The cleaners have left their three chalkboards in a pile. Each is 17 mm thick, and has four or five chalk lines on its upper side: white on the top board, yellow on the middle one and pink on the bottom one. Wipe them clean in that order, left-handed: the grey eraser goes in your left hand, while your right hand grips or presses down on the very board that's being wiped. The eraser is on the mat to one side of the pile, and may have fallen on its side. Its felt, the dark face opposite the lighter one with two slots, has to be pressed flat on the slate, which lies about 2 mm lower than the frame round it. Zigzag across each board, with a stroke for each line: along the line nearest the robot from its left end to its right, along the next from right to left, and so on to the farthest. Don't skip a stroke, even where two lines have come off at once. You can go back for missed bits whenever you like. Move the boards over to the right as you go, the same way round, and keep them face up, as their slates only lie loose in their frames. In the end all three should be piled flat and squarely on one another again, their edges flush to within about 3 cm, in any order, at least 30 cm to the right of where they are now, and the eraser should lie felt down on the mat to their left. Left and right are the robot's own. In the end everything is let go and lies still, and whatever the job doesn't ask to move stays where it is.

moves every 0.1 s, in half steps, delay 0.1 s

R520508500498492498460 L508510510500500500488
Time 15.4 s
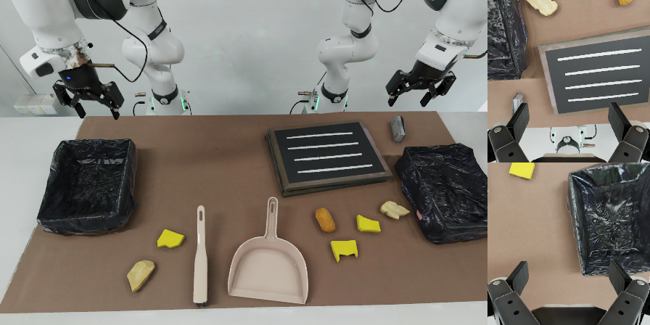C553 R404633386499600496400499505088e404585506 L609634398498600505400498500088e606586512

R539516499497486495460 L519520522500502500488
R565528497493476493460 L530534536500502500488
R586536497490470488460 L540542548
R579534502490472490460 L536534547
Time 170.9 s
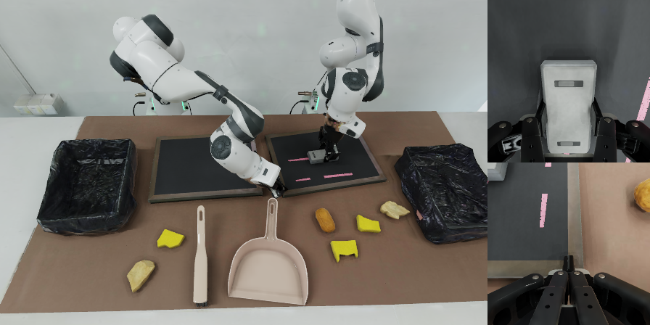C553 R536716382560579510517500402000e419622454 L573717420497600498517499401049e594586518

R498512500 L407512484503498496490
R498512500 L421512486
R498512500 L417512487
R498512500 L415512487505498497490
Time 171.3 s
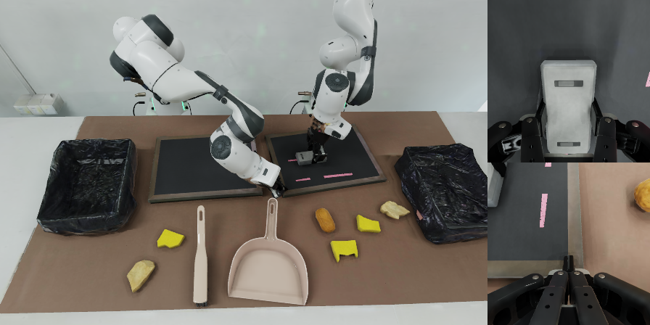C553 R536716382560579510517500402000e419622454 L562717418498600498517498401049e594587514

R498512500 L407512486505496495490
R498512500 L421512490505496497490
R498512500 L441504467507498497490
R498512500 L466496441507498495490
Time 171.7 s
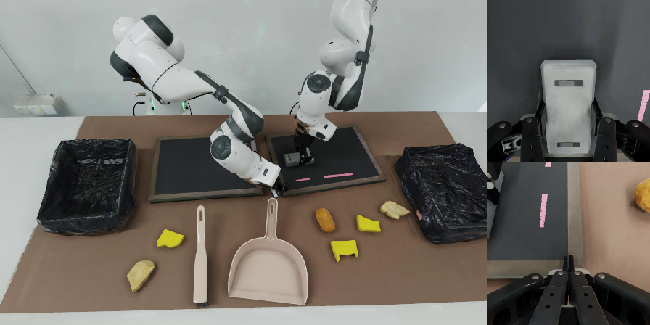C553 R536716382560579510517500402000e419622454 L549717416499600498517498401049e597588505

R498512500 L506500430505496493490
R498512500 L533508429505496493490
R498512500 L560518458507496495490
R498512500 L578520485505496495490
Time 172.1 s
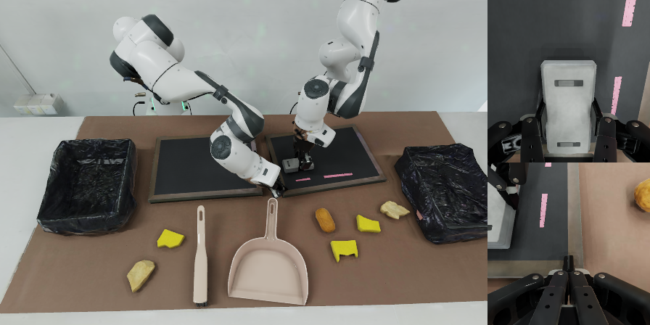C553 R536716382560579510517500402000e419622454 L550715407501600498517498401049e601589498

R498512500 L591516504503498494490
R498512500 L601508516501500494490
R498512500 L608504523
R498512500 L591502524499500494490
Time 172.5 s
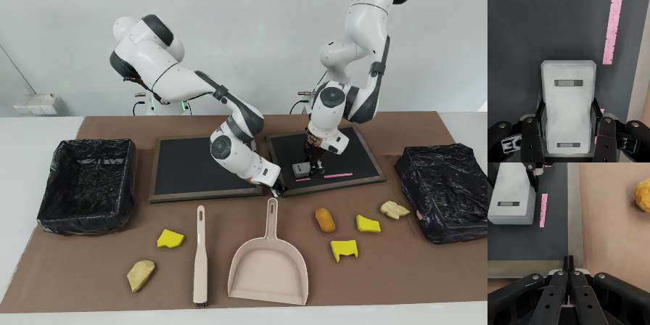C553 R536716382560579510517500402000e419622454 L561717405500600501518501402049e603590497

R498512500 L596502529497500491490
R498512500 L598502530497498491490
R498512500 L606500531497498493490
R498512500 L588500528499498494490
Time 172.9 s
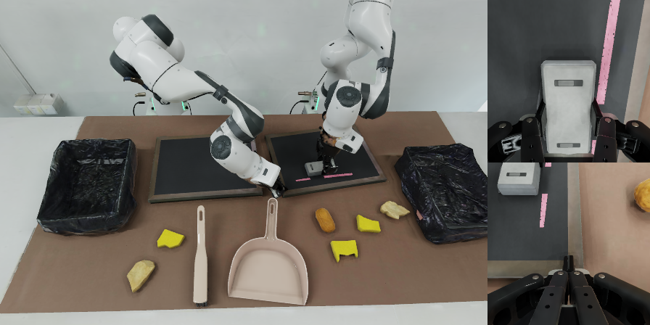C553 R536716382560579510517500402000e419622454 L573717406501600501517501402049e602588502

R498512500 L592500529
R498512500 L592500529498500498490
R498512500 L601500528
R498512500 L585500527
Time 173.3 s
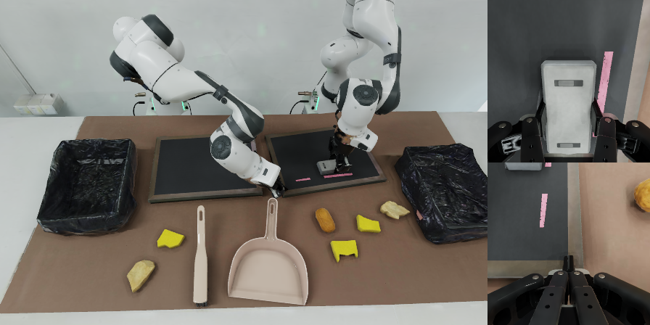C553 R536716382560579510517500402000e419622454 L585717408500600501517501402049e601587506

R498512500 L587500528496498497490
R498512500 L588498530
R498512500 L598498532496498499490
R498512500 L580498530
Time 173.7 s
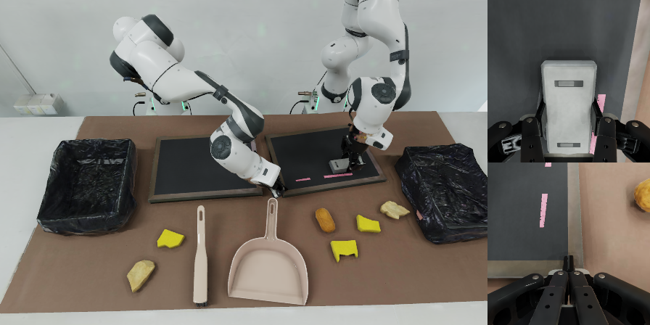C553 R536716382560579510517500402000e419622454 L597717409499600501517501402049e601587508

R498512500 L564496503
R498512500 L547494476498500500490
R498512500 L513500451498500502490
R498512500 L486508432
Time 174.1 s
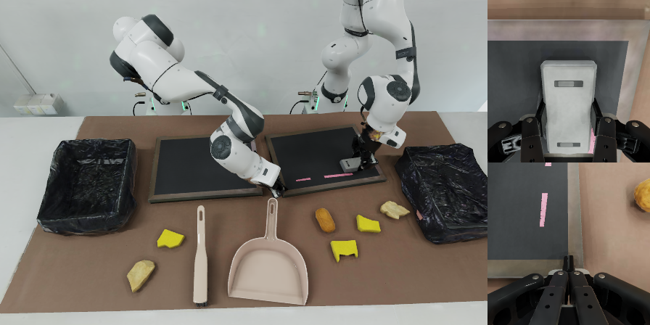C553 R536716382560579510517500402000e419622454 L606716409498600499518499402049e602586509

R498512500 L451518445
R498512500 L426524460
R498512500 L409524476
R498512500 L403518485
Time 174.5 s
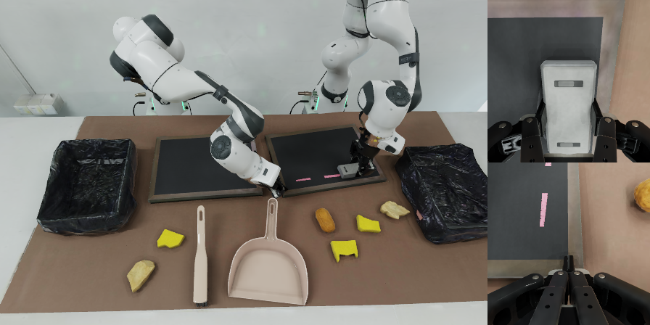C553 R536716382560579510517500402000e419622454 L599717402496600498517499401049e605587504

R498512500 L404514489
R498512500 L404512489
R498512500 L405514487
R498512500 L405514483
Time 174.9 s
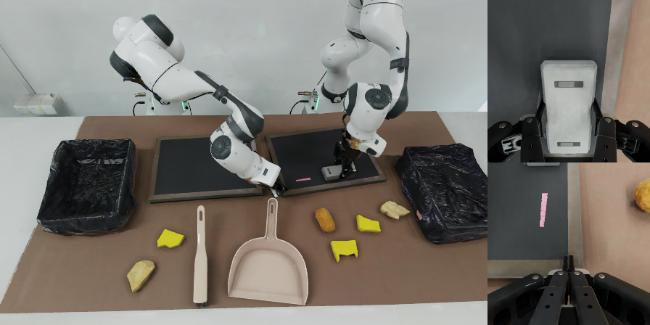C553 R536716382560579510517500402000e419622454 L583717401496600498517499401049e605589500

R498512500 L406514481
R498512500 L406514479
R498512500 L406514479505498495490
R498512500 L414514483505498495490
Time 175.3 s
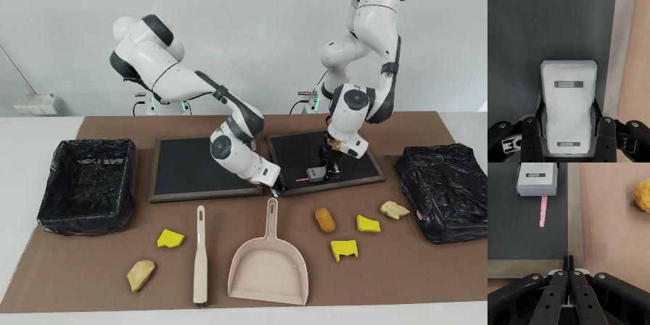C553 R536716382560579510517500402000e419622454 L570717399496600497517498401049e605590497

R498512500 L422514484505496495490e493524446
R498512500 L435514486505496495490e492522452
R498512500 L451514487503498492490
R498512500 L465514490503498492490
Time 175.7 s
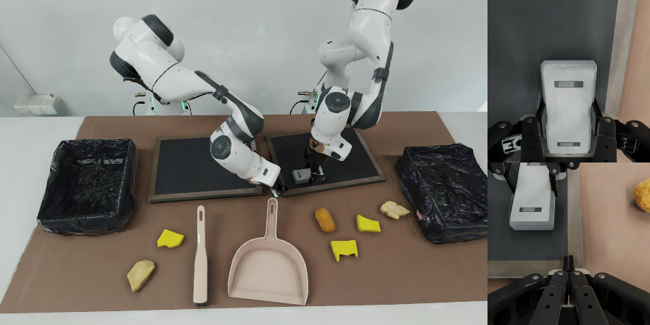C553 R536716382560579510517500402000e419622454 L557717397496600498517499401049e604592491

R498512500 L475514490503496492490
R498512500 L487514492503496492490
R498512500 L493500493503496492490
R498512500 L493488493501498492490
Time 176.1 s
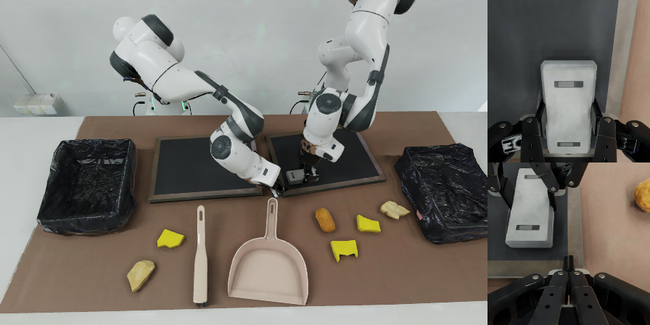C553 R536716382560579510517500402000e419622454 L552717396497600499517500401049e603593489

R498512500 L497488493501498492490
R498512500 L501494496501496492490
R498512500 L504502501501496494490
R498512500 L506506503501496494490
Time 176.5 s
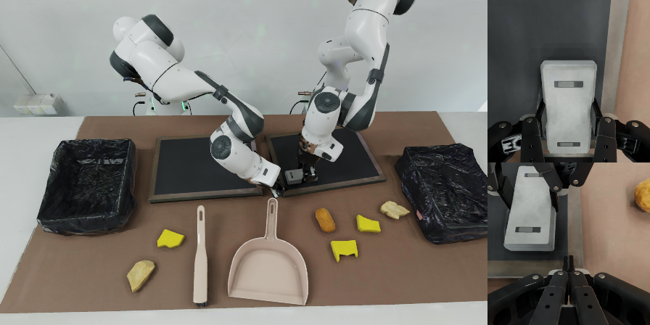C553 R536716382560579510517500402000e419622454 L551715395497600499517500401049e603593488

R498512500 L506506503501496494490
R498512500 L506506503501496494490
R498512500 L506506503501498494490
R498512500 L504506501
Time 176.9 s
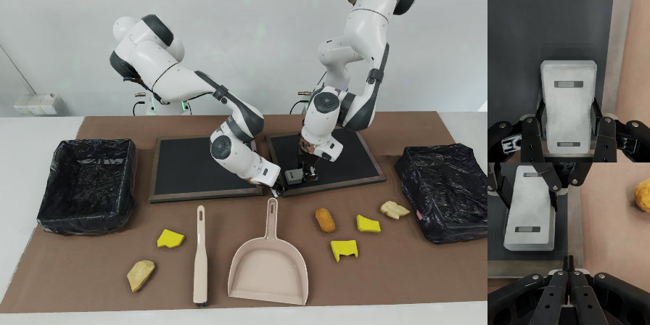C553 R536716382560579510517500402000e419622454 L551715396499600500518500402049e603593488

R498512500 L504504499
R498512500 L503502496
R498512500
R498512500
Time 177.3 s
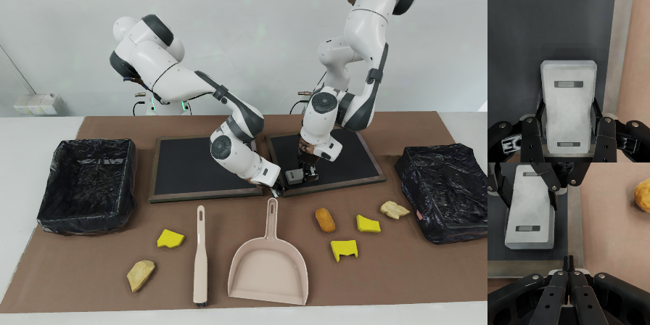C553 R536716382560579510517500402000e419622454 L552716396500600500518500402049e603594488

R498512500
R498512500
R498512500
R498512500
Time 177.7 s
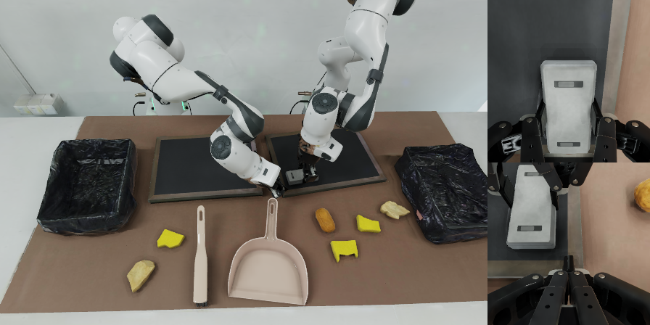C553 R536716382560579510517500402000e419622454 L552716395500600500518500402049e603594488

R498512500
R498512500
R498512500
R497504516 L509484508
R495494530 L520468512
R494474546 L542448524500516500490
R489456561 L562430537500530500490
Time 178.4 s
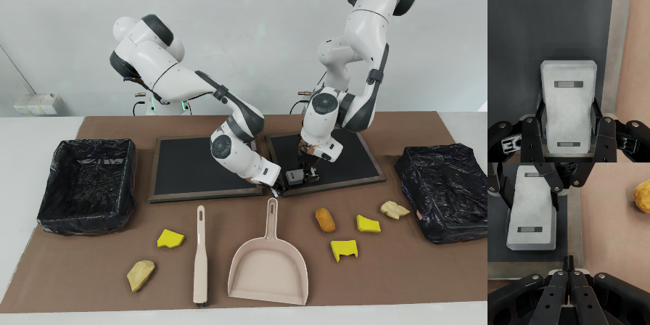C553 R537716383561579510517499402000e418621454 L553715395500600500516500401049e603593490

R482442566503500505540 L582436551498536500490
R475426561503504505540 L596450564496536497490
R472422554505508505540 L599468572496534497490
R472434546509518508529 L600484575496534497490
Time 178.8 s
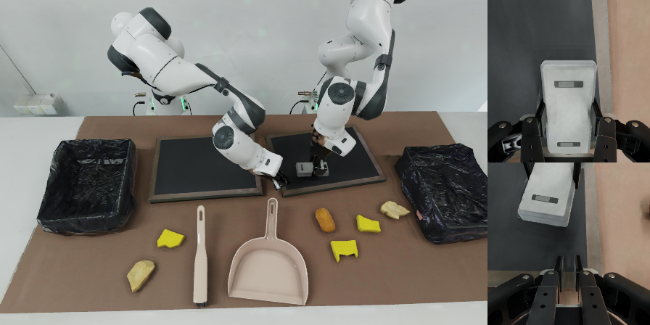C553 R537712390560579511519498402022e417617457 L561707398499600501500501400049e602590498

R473452538512526510516 L603490573496534497490
R476464532516532511500 L602494569496532499490
R479472527516536511500 L602494567496532499490
R482476523516538513500 L600494565494532501490
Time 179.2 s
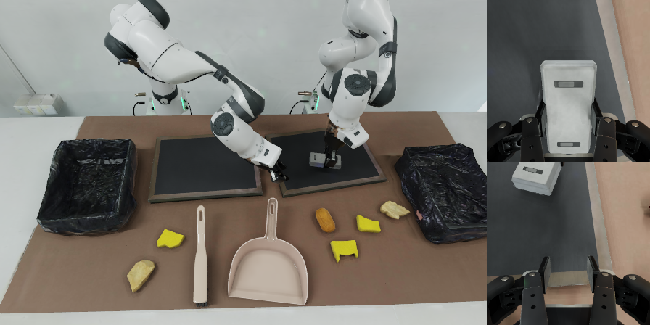C553 R536707394559580509510504401044e417611461 L574706407500600503482503402049e599587509

R484476524516538513500 L599494562494532501490
R486474524516540515500 L597494562492532501490
R486470524516540513500 L597494562492532501490
R486470524514540513500 L593494561492530501490
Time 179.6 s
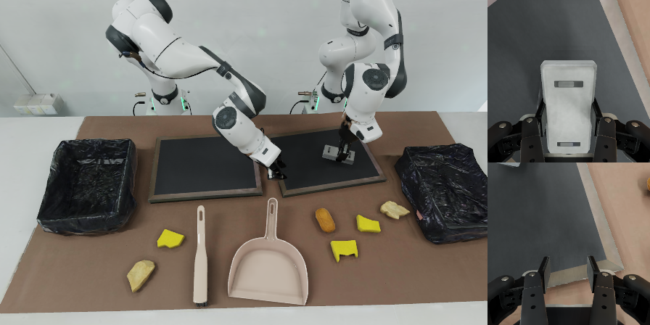C553 R535708396555583506494511401044e419608465 L588707414500600504465504407049e598586517

R483470525514538513500 L590494563492532501490
R483472527514538513500 L588494562491532503490
R481474527514538513500 L586494562491532503490
R481474527514540513500 L585494562491532503490
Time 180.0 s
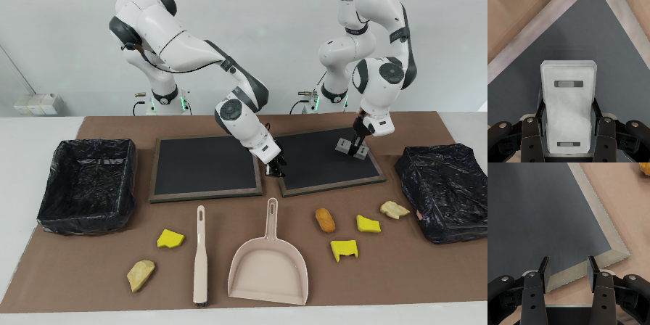C553 R534707398551586503477517404044e422605469 L602706421501600504449504414049e597585524

R481474527514540513500 L582494563491532503490
R481474527514538513500 L581494561489532502490
R481474527514538515500 L583494561490534500490
R481476527514538515500 L585494562490534500490
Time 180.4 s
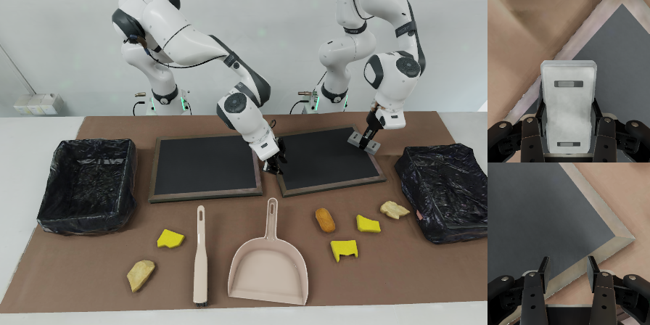C553 R534707400547588500460522411044e424603473 L615706428499600504436503423049e597585530

R479478529514538515500 L586494562492534499490
R477478528515536517500 L588496562492534497490
R474478530515536517500 L590496563492534497490
R473476528515536517500 L588496562492534497490
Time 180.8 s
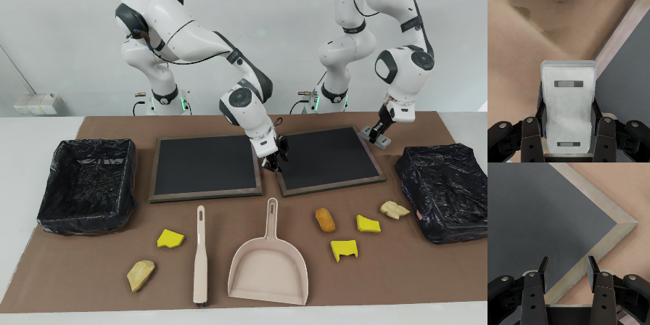C553 R534707402543590498444525421044e426601476 L627706435499600503424501436049e598586535

R473476528515536517500 L588496562492534499490
R472476530515536519500 L588496562492534499490
R474476530513536519500 L585496562492534499490
R477476528513536519500 L583502561492536497490
